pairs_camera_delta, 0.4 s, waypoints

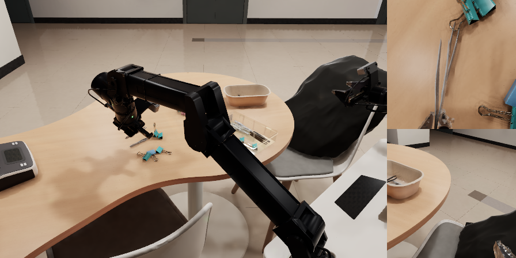R 525 -143 1037, -59 -32 75, 80 -37 47, 88. L -191 13 909, -4 50 87, 77 57 -28, 5. Camera 565, 0 -85 -53

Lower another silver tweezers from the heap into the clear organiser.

R: position x=+0 y=+0 z=+0 rotation rx=+0.0 ry=+0.0 rz=+0.1 | L: position x=+125 y=-18 z=-2 rotation rx=-0.9 ry=-14.6 rz=-19.9 grip=-5
